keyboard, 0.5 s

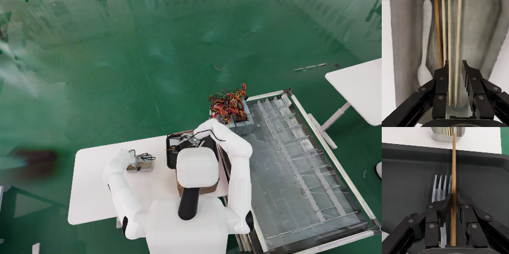R -118 1259 603, -49 86 10, -12 -18 98, 5. L -429 1535 593, -5 98 21, 25 21 -94, 17. Camera 1581, -1 85 52, 100 2 0

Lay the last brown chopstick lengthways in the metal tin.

R> d4 r25 w1 k4 e7 j2 x5 L> d12 r67 s1 k3 q11 l7
